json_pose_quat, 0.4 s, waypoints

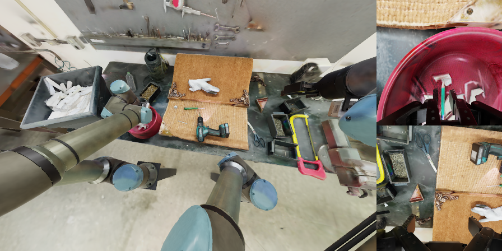R 375 -365 409, 46 1 -89, 0 100 1, 88. L 393 383 67, -1 0 -100, -100 0 1, 21. Camera 72 -3 758, 37 8 -93, 10 -99 -5
{"right": {"position": [0.375, -0.365, 0.409], "rotation": [0.238, -0.001, 0.971, 0.004], "gripper": 0.088}, "left": {"position": [0.393, 0.383, 0.067], "rotation": [0.005, 0.708, -0.706, -0.002], "gripper": 0.021}}

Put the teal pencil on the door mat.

{"left": {"position": [0.392, 0.383, 0.040], "rotation": [0.006, 0.709, -0.705, -0.003]}}
